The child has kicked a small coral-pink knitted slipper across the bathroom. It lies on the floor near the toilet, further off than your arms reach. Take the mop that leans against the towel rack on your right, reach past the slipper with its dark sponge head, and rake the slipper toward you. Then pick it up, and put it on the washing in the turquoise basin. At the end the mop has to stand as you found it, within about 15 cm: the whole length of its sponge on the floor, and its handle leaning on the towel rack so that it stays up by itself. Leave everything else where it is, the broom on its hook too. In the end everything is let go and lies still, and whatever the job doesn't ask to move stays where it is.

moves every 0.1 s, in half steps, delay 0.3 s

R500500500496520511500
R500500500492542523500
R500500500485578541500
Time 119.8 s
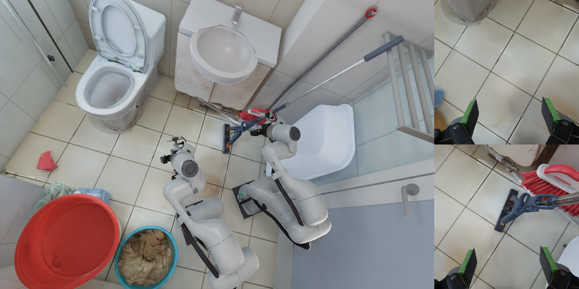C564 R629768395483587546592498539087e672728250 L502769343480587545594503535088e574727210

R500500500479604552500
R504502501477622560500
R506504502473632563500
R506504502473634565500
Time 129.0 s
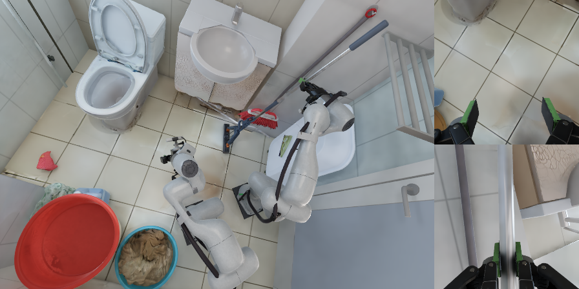C564 R658681432476537590403481482021e632709274 L502769343480587545594503535088e574727210

R411412458506484496490e481508493
R421414459508486496490
R416418449511480500490
R409422440513474500490
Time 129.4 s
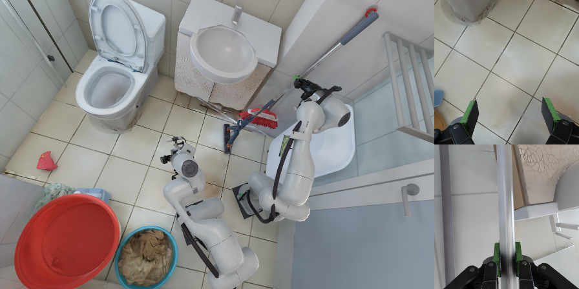C564 R648679432475540588403485479021e630709274 L502769343480587545594503535088e574727210

R399426432512466502490
R388424422513460507490 L500498500499498497500
R384422414514454509490 L501496498499496496500
R390422414513456511490 L501496498500496494500
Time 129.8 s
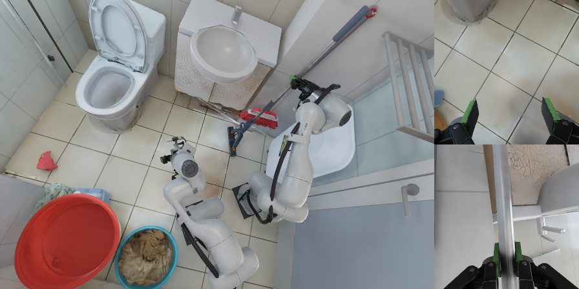C564 R640677427470543585405491472021e629710273 L502769343480587545594503535088e574727210

R391424412515454512490 L503492497498492487500
R394426411513454511490 L504488495498490482500
R399428415514456509490 L504486495499488480500
R401428414514456509490 L504480495498486476500
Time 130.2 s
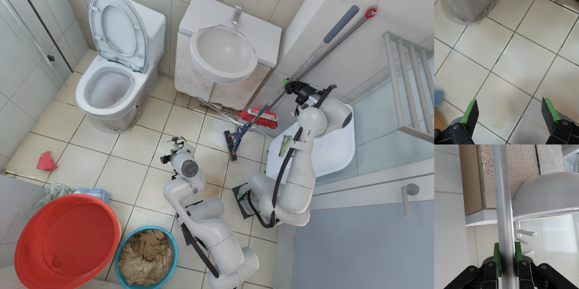C564 R628675419456543579411492455021e632712269 L502769342481587545593503535088e574727210

R400428411514454509490 L504478495497484471500
R404428413514456509490 L504478495497484471500
R403426410514454509490 L501476496496482471500
R401426408514454509490 L501474496494480470500
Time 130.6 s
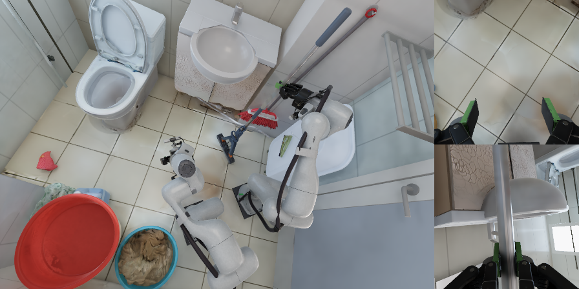C564 R617674410443543570421493439021e636713265 L503768341486589544592495540088e573727210

R408426412513456511490 L501476496493482472500
R410426408513454511490 L501474496491480471500
R408426406511452512490 L502474494492480469500
R418428414511456512490 L502476494493482472500
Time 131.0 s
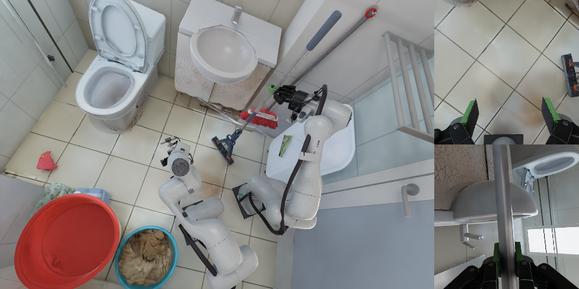C564 R605674401431543558434495425021e641713264 L504766340494590542587484547088e572724212

R416428413511454512490 L502474494494482470500
R414428412511452512490 L502474494492480469500
R422428421509456512490 L502476494491482471500
R420426421509452512490 L501474496491480471500
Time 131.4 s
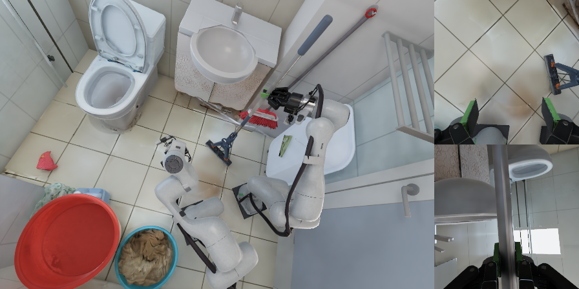C564 R595673392421542545449496414021e645713263 L505764339502592540580474555088e571721215

R418426420509450512490 L503472497490480469500
R427428430506454513490 L503476497490482473500
R426426429506452513490 L502474494489482473500
R421426423506448513490 L504472495487480470500
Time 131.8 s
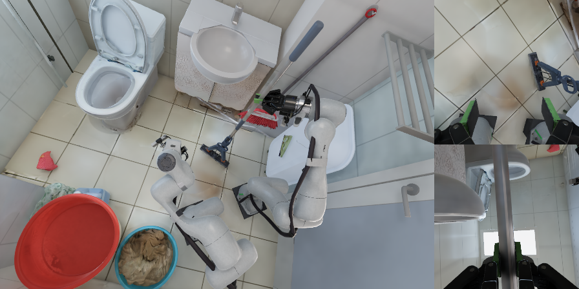C564 R585673382415543530465497406021e649712264 L506762338511592537571466562088e569718218

R433426432506454513490 L501474496490482475500
R430428428506452513490 L501472496489482473500
R426428423506448513490 L504470495487480470500
R438430431504456514490e531476556 L504474495488484474500
